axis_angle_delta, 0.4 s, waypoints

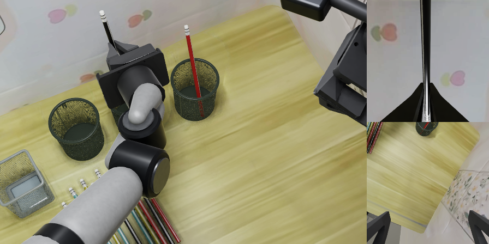R 397 -150 412, 31 1 -95, 62 -76 20, 89. L 648 66 202, 94 13 -31, -13 99 0, 7. Camera 189 111 872, 40 -14 -90, -33 -94 0

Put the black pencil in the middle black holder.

right position: -0.1 -0.2 -0.2; gripper: 9.0
left position: -0.6 -0.2 -4.7; rotation: 0.33 0.76 -0.57 0.3; gripper: 0.0
